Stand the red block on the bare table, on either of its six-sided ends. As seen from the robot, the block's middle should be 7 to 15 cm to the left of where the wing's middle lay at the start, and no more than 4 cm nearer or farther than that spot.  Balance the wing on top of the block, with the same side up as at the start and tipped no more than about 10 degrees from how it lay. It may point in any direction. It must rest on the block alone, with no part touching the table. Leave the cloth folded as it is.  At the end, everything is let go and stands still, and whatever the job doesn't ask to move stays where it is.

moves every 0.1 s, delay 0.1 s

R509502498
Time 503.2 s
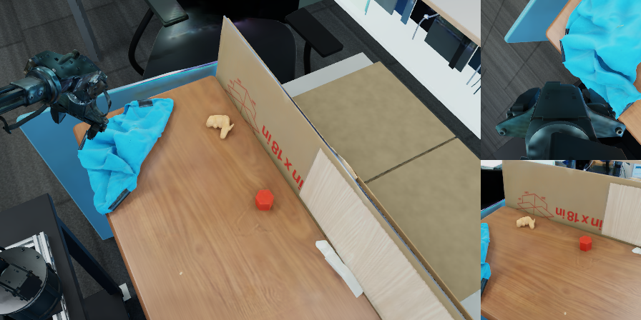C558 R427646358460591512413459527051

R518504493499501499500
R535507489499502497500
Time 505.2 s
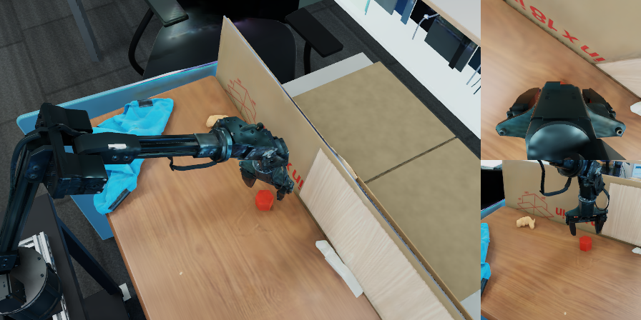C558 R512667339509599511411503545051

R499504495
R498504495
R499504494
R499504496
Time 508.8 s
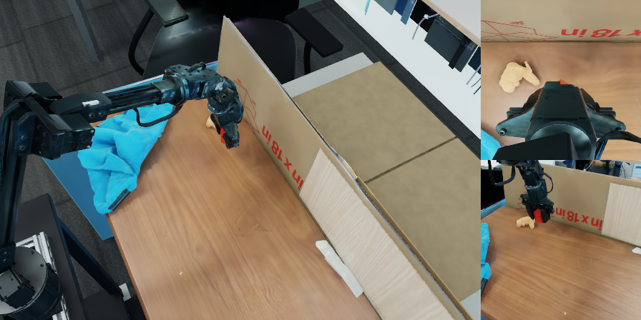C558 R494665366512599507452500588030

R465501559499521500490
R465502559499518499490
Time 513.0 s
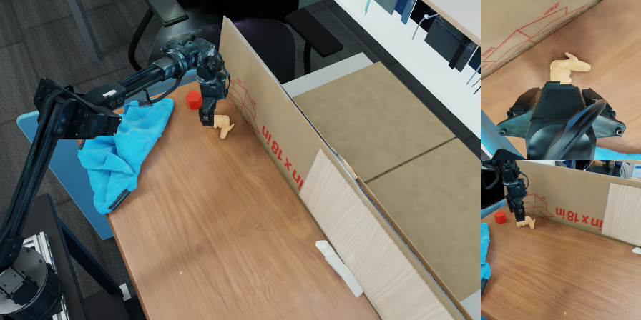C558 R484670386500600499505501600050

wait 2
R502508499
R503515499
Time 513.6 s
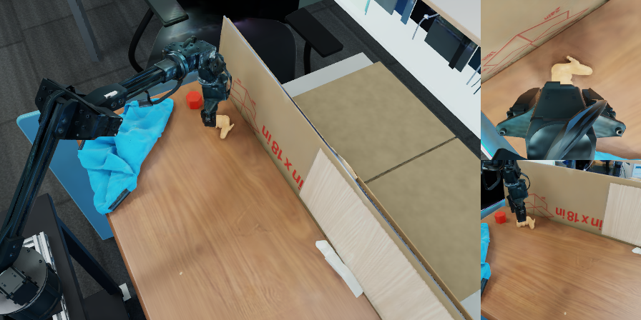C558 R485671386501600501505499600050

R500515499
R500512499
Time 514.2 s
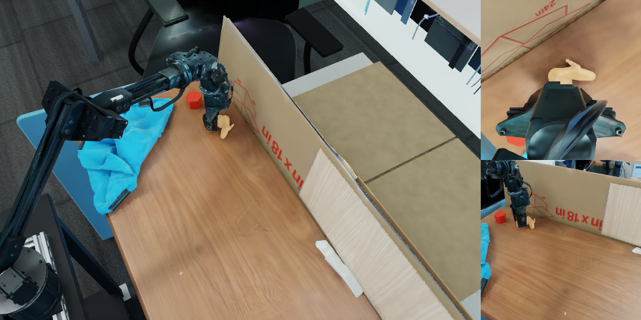C558 R485676386500600500506500600029

R500501500500500500489
R500501500500500500489
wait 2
R500492500
R500483500
R497469503500497500490
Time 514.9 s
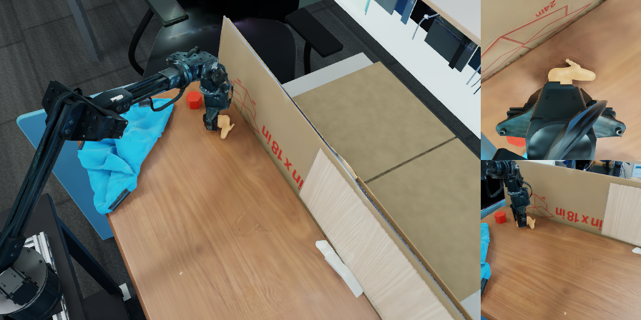C558 R485676386500600500506500600029

R494460506500495500490
R488460516501494499490
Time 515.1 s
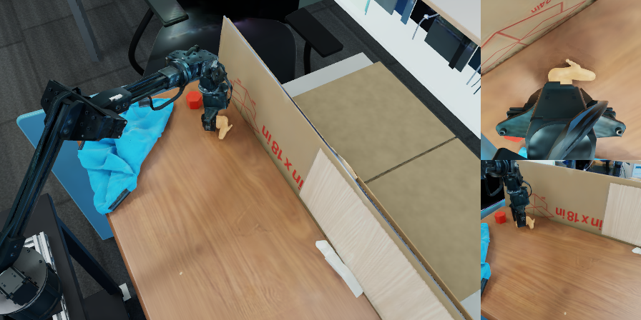C558 R484673384498600497504503600029

R481466524502493498490
R471482530501491499490
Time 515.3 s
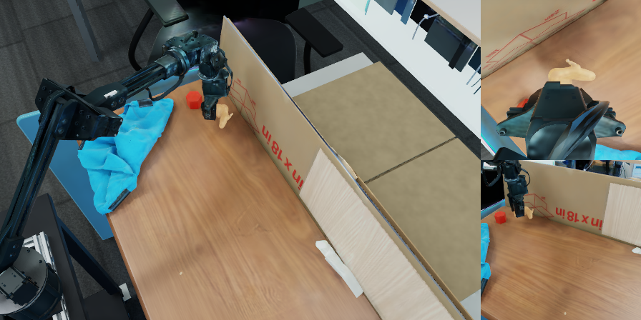C558 R484666386499600498503502600029

R462492537501490499490
R466501532501492499490
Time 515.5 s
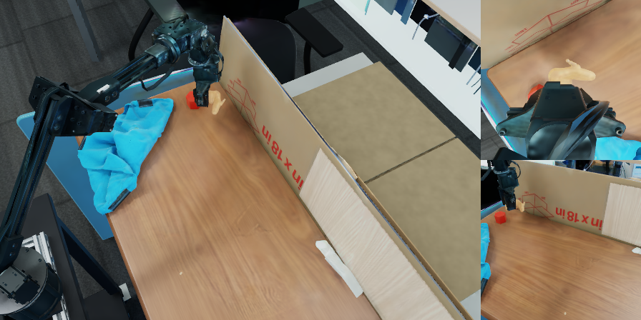C558 R479662392500600501497499600029

R472512523499494500490
R484516512498497500490
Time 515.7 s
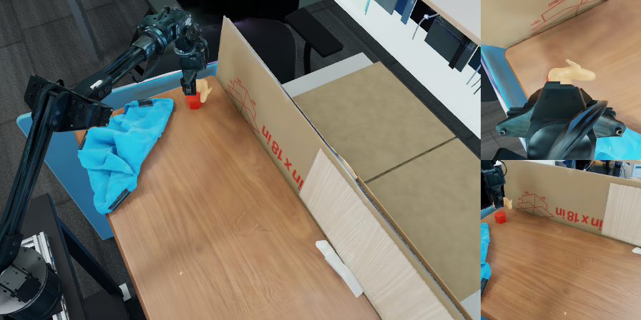C558 R472663398500600501491499600029

R494515505
R498507503
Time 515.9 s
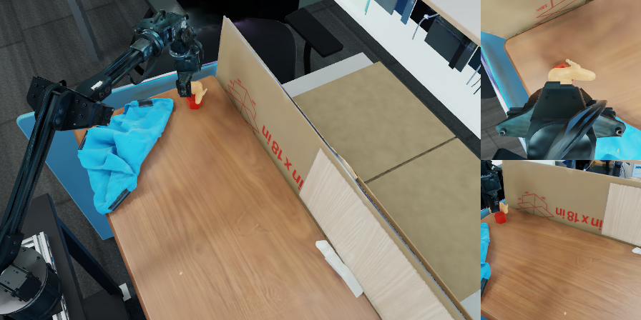C558 R470667400499600499489501599029

R498501502
R498498503
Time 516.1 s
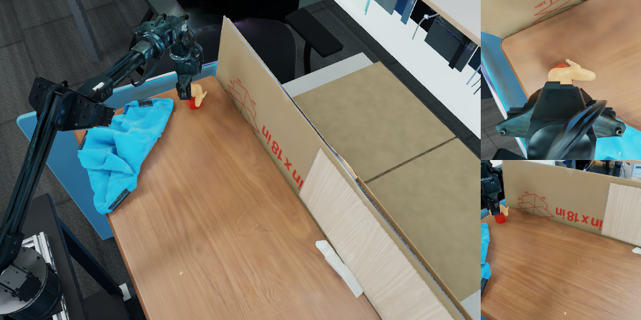C558 R470668399499600499489501599029

R498498503
R498498503
R498498502
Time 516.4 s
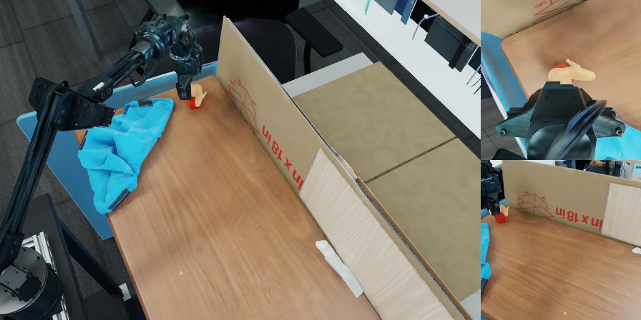C558 R470668399499600499490501599029

R498499502
R498499502
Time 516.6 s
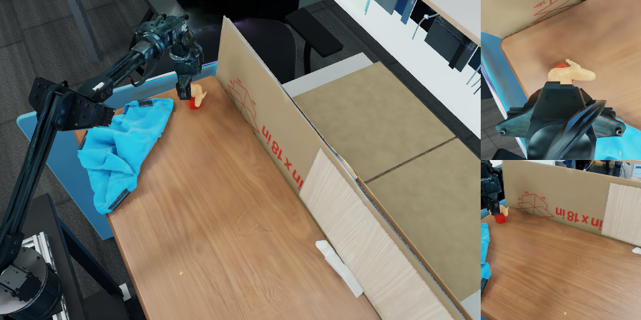C558 R470668399499600499490501599029

R499499502
hold
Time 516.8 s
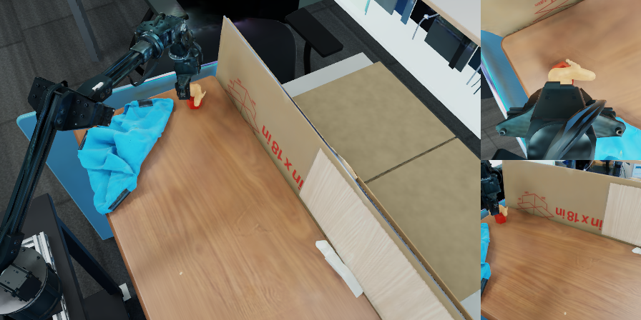C558 R469668400499600499490501599029

hold
hold
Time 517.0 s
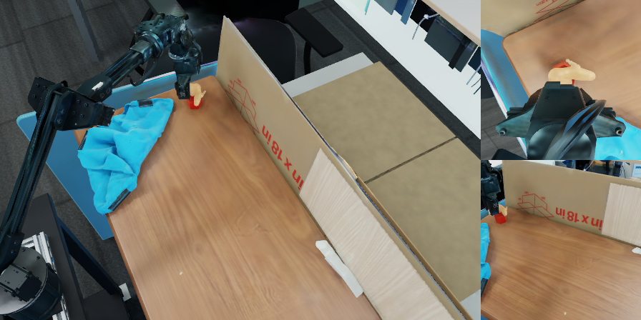C558 R469668400499600499490501599029

R499502502
R498506504
R497507504
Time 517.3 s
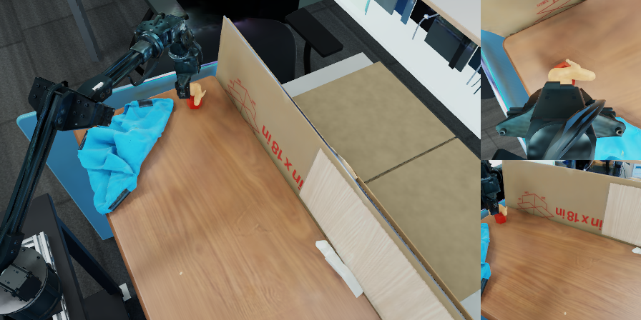C558 R469668400499600499490500600029

R498507502
R499503501
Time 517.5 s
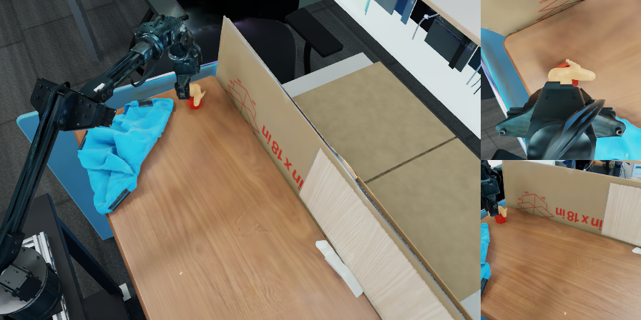C558 R469669401499600499490501599029

hold
R499502500
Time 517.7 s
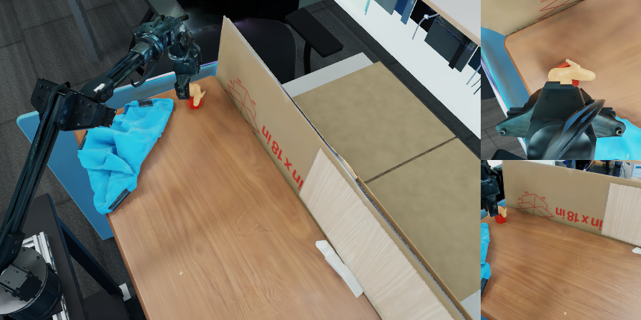C558 R469670401499600499490501599029

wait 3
R500501500500500500514
R500501500500499500513
